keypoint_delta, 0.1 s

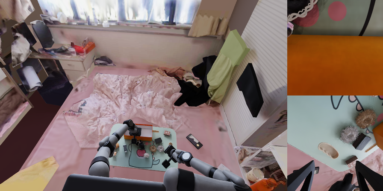R 213 1064 451, -14 91 40, -72 -37 59, 60. L -53 1182 679, 1 97 23, -100 -1 8, 45. Camera 1197, 1 71 71, 100 -2 0

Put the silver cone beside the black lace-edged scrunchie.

R503499503501501495496498501 L498505498510500497488499500
